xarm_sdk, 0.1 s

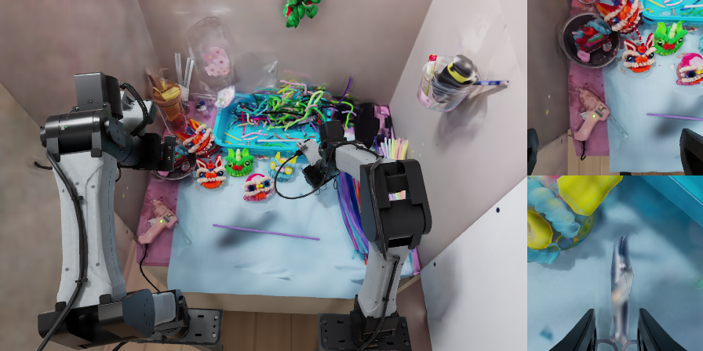R 422 -116 26, 30 23 -93, 62 -78 1, 30. L 277 260 320, 49 0 -87, -1 -100 -1, 98. Camera -106 1 860, 54 3 -84, 4 -100 -1
right.set_servo_cartesian([421.8, -115.8, 26.3, 179.7, -22.3, 38.8])
right.set_gripper_position(262)
left.set_servo_cartesian([277.1, 260.3, 319.5, -179.4, -29.2, -0.8])
left.set_gripper_position(850)

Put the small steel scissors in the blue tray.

right.set_servo_cartesian([420.8, -120.6, 3.5, 180.3, -20.8, 37.0])
right.set_gripper_position(272)
left.set_servo_cartesian([277.0, 260.2, 319.6, -179.4, -29.2, -0.8])
